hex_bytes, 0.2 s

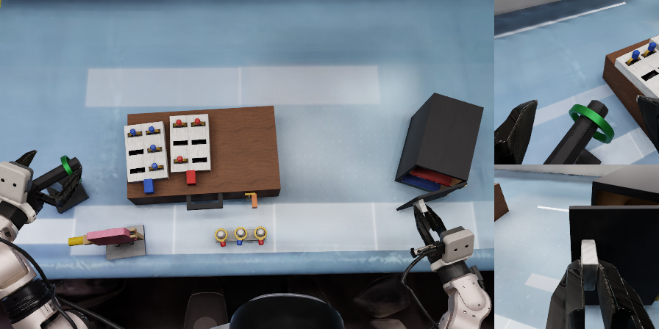R 318 851 148, -29 21 93, 96 -1 29, 10. L -333 785 216, 32 47 82, 93 0 -36, 84. Camera 940, 0 96 27, 100 0 0

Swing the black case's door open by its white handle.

7F48167AF8E97F57D0FFF800800800800800800000
